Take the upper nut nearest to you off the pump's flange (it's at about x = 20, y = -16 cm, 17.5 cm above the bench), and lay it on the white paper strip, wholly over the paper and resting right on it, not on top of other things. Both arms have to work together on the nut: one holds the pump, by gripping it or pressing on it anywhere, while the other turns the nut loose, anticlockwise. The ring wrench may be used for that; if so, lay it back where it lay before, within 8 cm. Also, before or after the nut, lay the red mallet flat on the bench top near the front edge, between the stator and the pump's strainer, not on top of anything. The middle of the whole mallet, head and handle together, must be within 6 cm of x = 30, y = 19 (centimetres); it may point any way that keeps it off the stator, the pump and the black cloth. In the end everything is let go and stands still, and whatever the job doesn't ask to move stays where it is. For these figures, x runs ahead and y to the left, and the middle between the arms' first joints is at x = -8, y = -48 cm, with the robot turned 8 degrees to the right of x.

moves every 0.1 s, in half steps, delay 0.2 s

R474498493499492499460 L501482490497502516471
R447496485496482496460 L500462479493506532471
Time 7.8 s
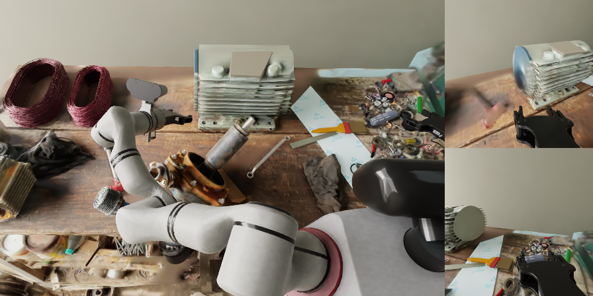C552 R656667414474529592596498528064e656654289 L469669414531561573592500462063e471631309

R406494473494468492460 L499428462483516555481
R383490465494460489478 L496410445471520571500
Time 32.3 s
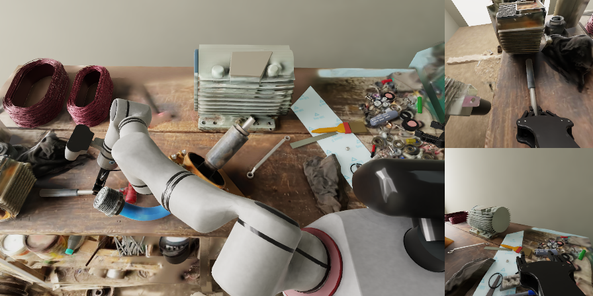C552 R648657389453535581587500550062e688622268 L407696358452587487498514599013e468611322

L506502500500498497517
L507498501500498497517
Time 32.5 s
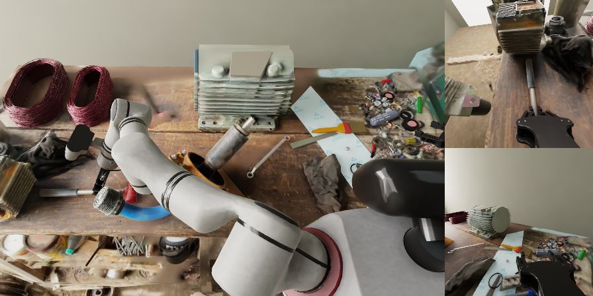C552 R648657389453535581587500550062e688622268 L407696358452587487498514599013e468611322

L507482504500500500514
L507470504501502501500
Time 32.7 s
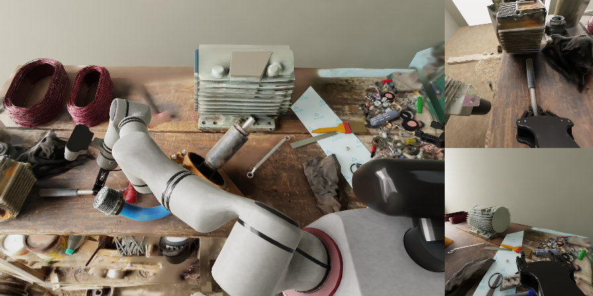C552 R648657389453535581587500550062e688622268 L407695358452587487498514599020e468611322

L515446508500504500500
L525428509
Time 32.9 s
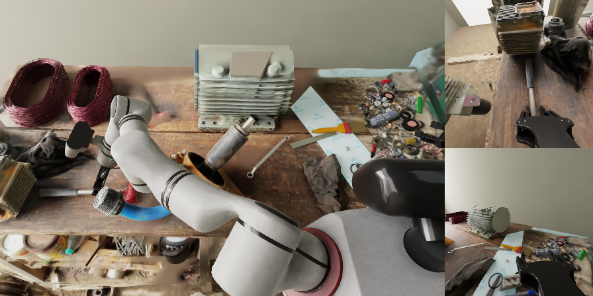C552 R648657389453535581587500550062e688622268 L408693359452587488498513599029e467609322

L534418525500508500500
L539422532500512500500
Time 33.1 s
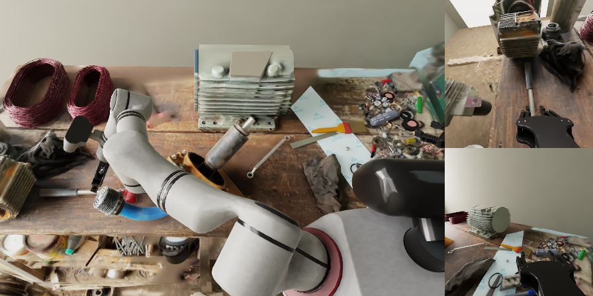C552 R648657389453535581587500550062e688622268 L410687360452587488499514599029e466606320

L533440527501510499500
L525456520501508499500
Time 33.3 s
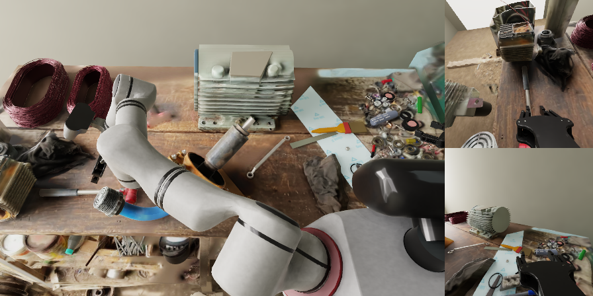C552 R648657389453535581587500550062e688622268 L413678362451586489503514599029e465602320

L515480508
L509496502
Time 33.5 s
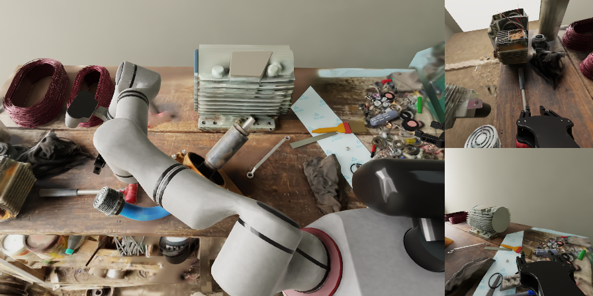C552 R648657389453535581587500550062e688622268 L415672365450586492506513599029e464599320

L507504498
L506504500
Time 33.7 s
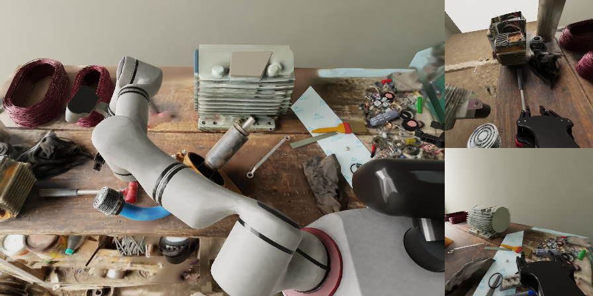C552 R648657389453535581587500550062e688622268 L416670366450586492507513599029e464598320

L504504498
L504504498
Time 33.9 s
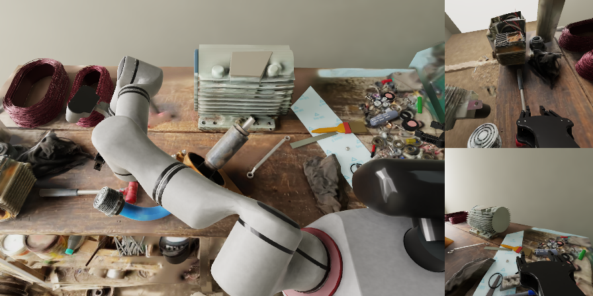C552 R648657389453535581587500550062e688622268 L416670366450586492507513599029e464598320

L504504498
L503504500
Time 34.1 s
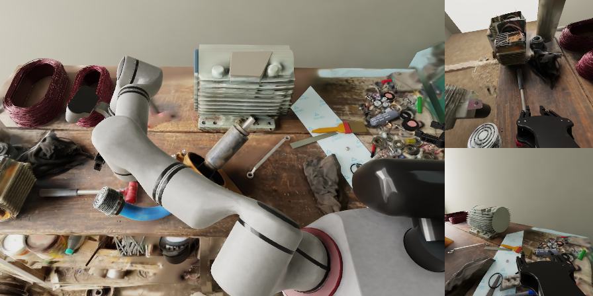C552 R648657389453535581587500550062e688622268 L416670366450587492507513599029e464598320

hold
hold
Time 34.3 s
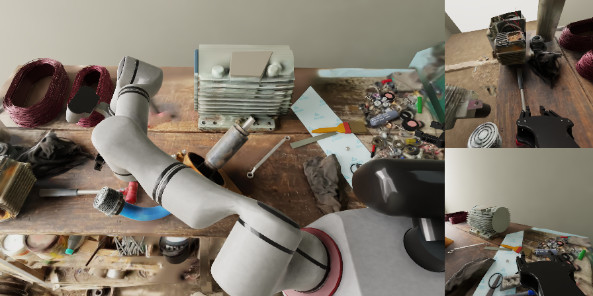C552 R648657389453535581587500550062e688622268 L417670366451587492507513599029e464598320

hold
hold
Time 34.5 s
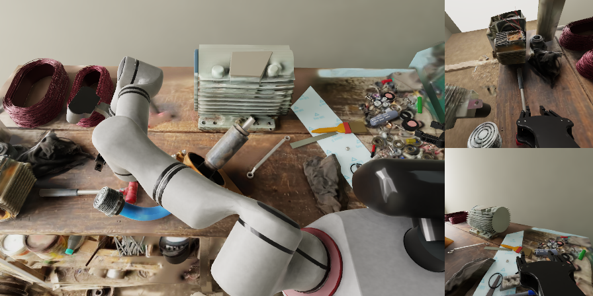C552 R648657389453535581587500550062e688622268 L417671366451587492507513599029e464598320

hold
hold
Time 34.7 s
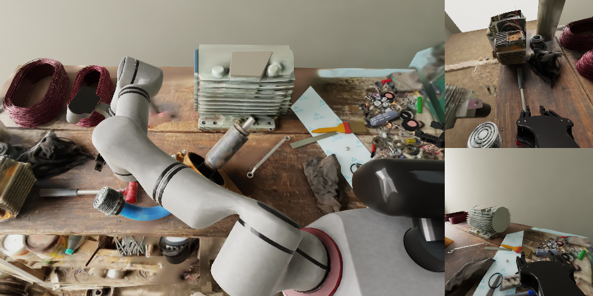C552 R648657389453535581587500550062e688622268 L417671366451587492507513599029e464598320

hold
hold
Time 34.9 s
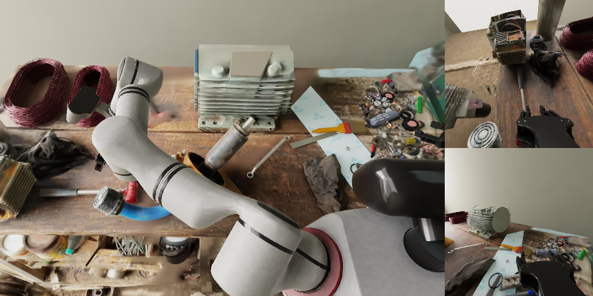C552 R648657389453535581587500550062e688622268 L417671366451587492507513599029e464598320

hold
hold
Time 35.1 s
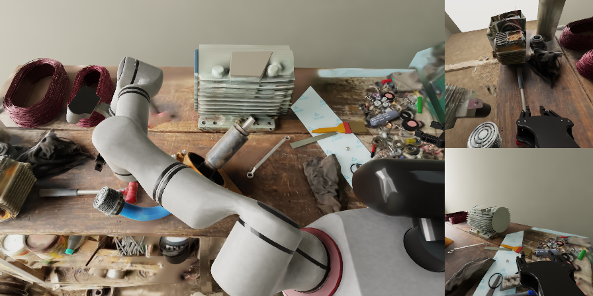C552 R648657389453535581587500550062e688622268 L417671366451587492507513599029e464598320

hold
hold
